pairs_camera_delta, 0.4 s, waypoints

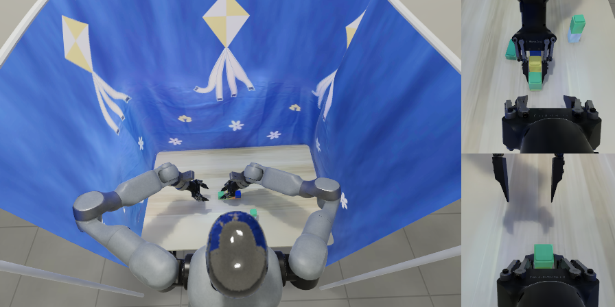R -53 234 1445, -57 46 68, -7 -85 53, 33. L -121 217 1368, 56 41 72, 6 85 -53, 65. Camera 1384, 1 -53 -85

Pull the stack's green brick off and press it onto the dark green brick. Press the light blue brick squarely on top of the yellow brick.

R: position x=+3 y=-3 z=-6 rotation rx=+0.0 ry=+0.2 rz=+0.0 grip=+20 | L: position x=+0 y=+0 z=+0 grip=+1
